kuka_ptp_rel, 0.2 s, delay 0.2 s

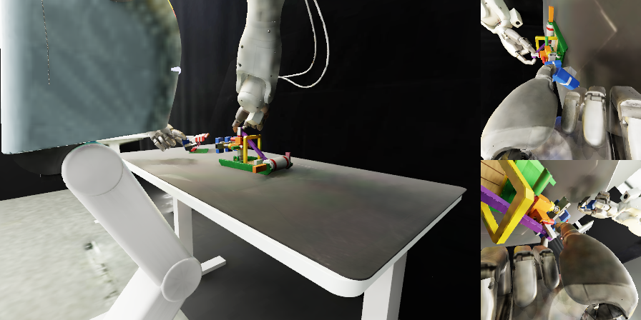R joints 113 -11 -63 91 -28 -34 9, 463 38 132, -9 61 -79, -99 -15 0, 30, tips -37 -76 202, -33 -111 201, -18 -75 101, 2 -78 93, 20 -85 82. L joints 98 -76 -61 116 -12 -27 9, 329 217 70, 26 -88 -39, 47 47 -75, 58, tips -53 68 199, -54 138 199, -21 77 100, 0 79 94, 18 86 83. Camera -139 -683 200, 63 75 -19, 77 -64 0

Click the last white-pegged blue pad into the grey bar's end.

R: PTP_REL {A1 -0.05, A2 -0.03, A3 0.10, A4 0.00, A5 -0.10, A6 -0.04, A7 -0.09}
R: GRIP(32.0)
L: PTP_REL {A1 -2.30, A2 1.32, A3 1.88, A4 0.76, A5 5.94, A6 0.03, A7 1.69}
L: GRIP(14.4)
